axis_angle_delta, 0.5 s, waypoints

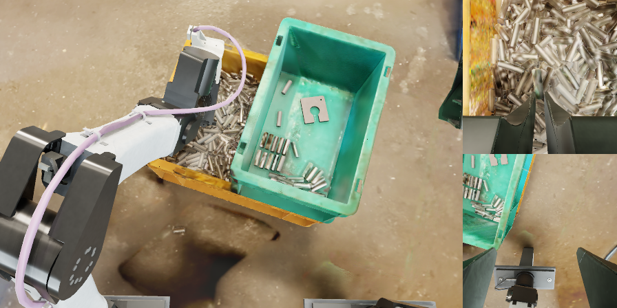R 275 -273 511, 46 2 -89, 2 -100 -1, 87. L 411 76 187, 61 -12 -78, -21 -98 -1, 9. Camera 104 8 907, 27 1 -96, 2 -100 -1

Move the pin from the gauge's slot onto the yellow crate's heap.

right position: 0.0 0.0 0.0
left position: 0.1 -0.2 -1.0; rotation: -0.10 -0.08 -0.99 1.6; gripper: 0.0
